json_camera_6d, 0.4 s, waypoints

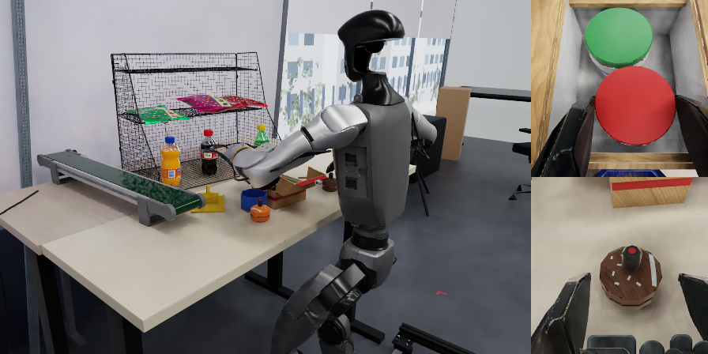R 223 -12 1282, -70 63 -33, -59 -26 77, 60. L 19 24 1159, 55 46 70, 68 24 -69, 51. Camera 443, 1 -95 -32
{"right": {"position": [0.223, -0.012, 1.282], "rotation": [-0.400, -0.731, -0.553, -0.590, -0.257, 0.766], "gripper": 0.060}, "left": {"position": [0.019, 0.024, 1.159], "rotation": [0.486, -0.856, 0.175, 0.679, 0.243, -0.693], "gripper": 0.051}}

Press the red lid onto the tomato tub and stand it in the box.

{"right": {"position": [0.224, -0.012, 1.282], "rotation": [-0.396, -0.731, -0.556, -0.589, -0.262, 0.764], "gripper": 0.060}, "left": {"position": [0.020, 0.026, 1.159], "rotation": [0.482, -0.859, 0.171, 0.677, 0.241, -0.695], "gripper": 0.015}}
